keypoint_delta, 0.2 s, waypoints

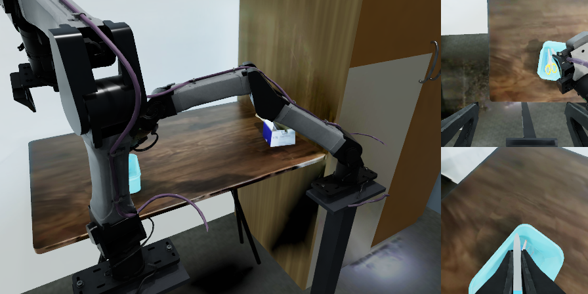R -301 427 770, -63 65 43, 52 -6 85, 7. L -356 241 641, -21 90 39, 88 0 48, 89. Camera 549, 0 48 88, 100 0 0

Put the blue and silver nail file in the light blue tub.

R498513501506500513501499503 L500500500496500498504500502
